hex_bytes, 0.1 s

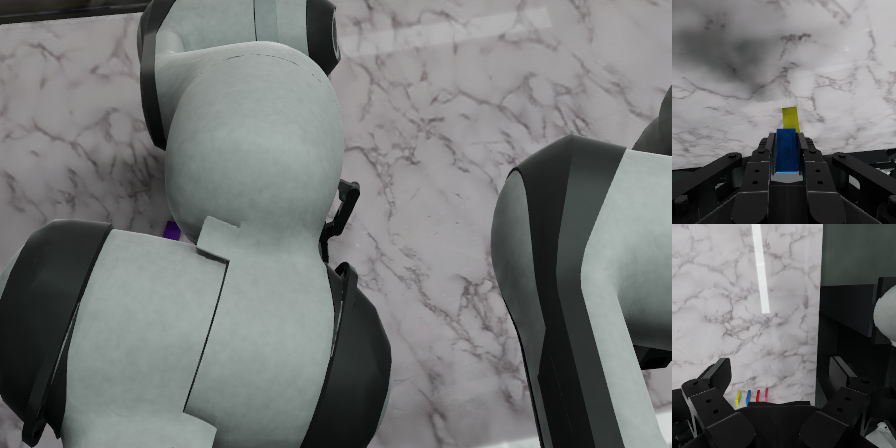R 221 644 236, -1 100 -4, 10 -3 -99, 85. L -31 871 370, 9 72 -69, 100 -8 5, 18. Camera 945, 0 91 43, 100 0 0

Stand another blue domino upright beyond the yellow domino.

80080080080080080000A81380082E7FF8057EDFFF
